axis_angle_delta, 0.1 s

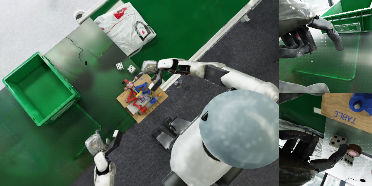R 452 -76 62, 3 22 -97, 78 61 16, 81, tips 98 81 102, 39 178 133, 15 103 70, -4 109 76, -20 105 68. L 354 358 149, 17 -17 -97, -98 1 -18, 56, tips 98 -97 97, 41 -161 135, 15 -102 70, -3 -112 70, -17 -107 70. Camera 246 168 1236, 14 -12 -98, -68 -73 -1

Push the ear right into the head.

right position: -0.3 1.0 0.4; rotation: 0.57 -0.17 0.81 1.8; gripper: 8.6; thumb: 0.0 0.1 0.0; index: 0.0 0.0 0.0
left position: 0.0 0.0 0.0; gripper: 6.0; thumb: 0.0 0.0 0.0; index: 0.0 0.1 0.0; middle: 0.0 0.0 0.0
